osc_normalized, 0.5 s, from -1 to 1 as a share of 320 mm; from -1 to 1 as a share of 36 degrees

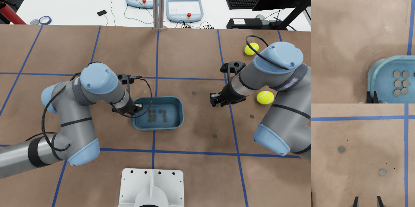R 412 -290 100, 0 0 -100, 1 -100 0, 35. L 372 99 68, 1 -11 -99, 7 -99 11, 7. Camera 199 -14 647, 36 1 -93, 3 -100 0

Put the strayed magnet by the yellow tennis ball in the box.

[-0.066, -0.368, -0.093, 0.001, -0.001, -0.008, 0.21, 0.000, 0.000, 0.000, 0.000, 0.000, 0.000, 1.00]
